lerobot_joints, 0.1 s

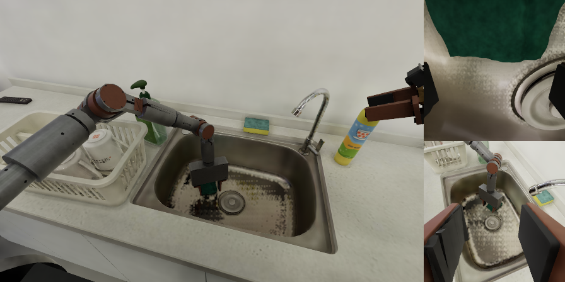R joints -25 56 88 -117 91 108 7, 524 -189 334, 28 77 -57, 94 -34 0, 36. L joints -3 82 54 -54 37 -54 116, 615 151 -181, -13 -7 -99, 50 -87 -1, 72. Torso joints 436. Base. Head 15 42. Camera 148 22 536, 71 19 -67, 25 -97 0
{"right_j1.pos": -25.0, "right_j2.pos": 56.2, "right_j3.pos": 87.9, "right_j4.pos": -116.7, "right_j5.pos": 90.9, "right_j6.pos": 107.7, "right_j7.pos": 6.8, "right_grip.pos": 51, "left_j1.pos": -2.8, "left_j2.pos": 82.0, "left_j3.pos": 54.4, "left_j4.pos": -53.9, "left_j5.pos": 37.3, "left_j6.pos": -53.7, "left_j7.pos": 115.5, "left_grip.pos": 100, "t1.pos": 435.9, "forward.pos": 0.0, "left.pos": 0.0, "turn_left.pos": 0.0, "pan.pos": 14.9, "tilt.pos": 41.9}

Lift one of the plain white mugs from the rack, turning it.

{"right_j1.pos": -25.0, "right_j2.pos": 56.2, "right_j3.pos": 87.9, "right_j4.pos": -116.7, "right_j5.pos": 90.9, "right_j6.pos": 107.7, "right_j7.pos": 6.8, "right_grip.pos": 49, "left_j1.pos": -5.8, "left_j2.pos": 81.2, "left_j3.pos": 53.9, "left_j4.pos": -56.5, "left_j5.pos": 37.6, "left_j6.pos": -54.9, "left_j7.pos": 114.4, "left_grip.pos": 51, "t1.pos": 435.9, "forward.pos": 0.0, "left.pos": 0.0, "turn_left.pos": 0.0, "pan.pos": 14.9, "tilt.pos": 41.9}
